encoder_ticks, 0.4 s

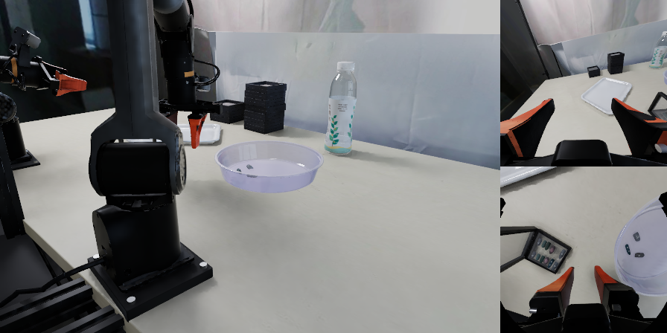R joints 52 105 -67 1 56 14, 242 -55 76, 2 2 -100, 51 -86 -1, 40. L joints -2 0 -1 3 16 6, 170 294 177, 98 3 -21, -1 -98 -18, 100. Camera -194 -637 289, 69 63 -36, 67 -74 0
2636,3238,1282,2057,2688,2207,40,2029,2051,2039,2081,2227,2116,100

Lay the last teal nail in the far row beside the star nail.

2519,3235,1276,2055,2703,2479,41,2029,2051,2039,2081,2227,2116,100
